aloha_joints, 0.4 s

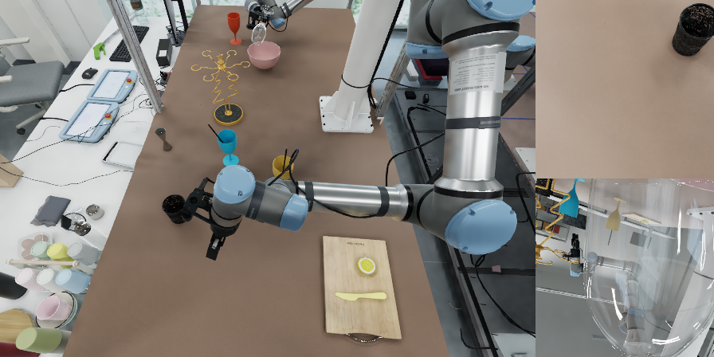R joints 61 -85 76 -82 230 50, 434 -428 272, -32 93 16, -92 -26 -30, 10. L joints -93 -86 -97 -105 -136 4, 516 820 276, 23 0 -97, -25 -97 -6, 87. Camera 375 1109 1021, 1 -56 -83, -100 -3 1
[-1.627, -1.502, -1.685, -1.833, -2.366, 0.075, 1.00, 1.056, -1.485, 1.327, -1.425, 4.016, 0.881, 0.12]

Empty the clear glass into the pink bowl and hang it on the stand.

[-1.627, -1.502, -1.685, -1.833, -2.366, 0.075, 1.00, 1.030, -1.437, 1.321, -1.518, 4.084, 0.848, 0.00]
